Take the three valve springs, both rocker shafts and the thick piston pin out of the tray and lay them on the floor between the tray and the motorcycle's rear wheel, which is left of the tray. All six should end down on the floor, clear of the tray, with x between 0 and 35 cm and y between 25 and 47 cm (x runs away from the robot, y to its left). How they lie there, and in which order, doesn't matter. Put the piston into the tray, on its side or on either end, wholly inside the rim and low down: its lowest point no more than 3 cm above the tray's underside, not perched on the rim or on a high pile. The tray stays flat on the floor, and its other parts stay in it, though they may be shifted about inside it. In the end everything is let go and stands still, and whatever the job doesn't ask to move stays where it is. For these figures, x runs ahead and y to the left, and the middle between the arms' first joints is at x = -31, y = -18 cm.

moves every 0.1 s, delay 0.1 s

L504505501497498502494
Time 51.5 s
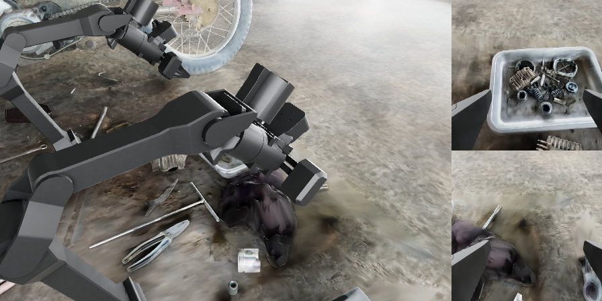C538 R530599369564566539551501414086 L467600478564566539551500414086

L507510502493496504494
L518528505485488510489
L527544507478482515489
L533558508476477518489
L534561509478475519489
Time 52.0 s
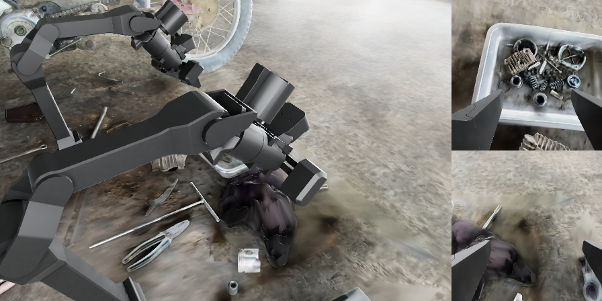C538 R530599369564566539551501414086 L475614480545584532567492426065

L532563508482476520489
L530564507485476519489
L519560505491484512489
L509555503496492506489
L503536500
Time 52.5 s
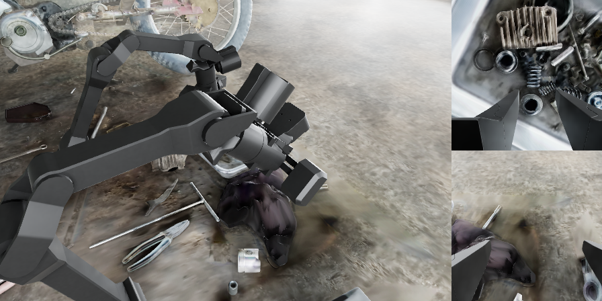C538 R530599369564566539551501414086 L487647483509598518590499457038

L501519500500499500490
L501506501
hold
hold
hold
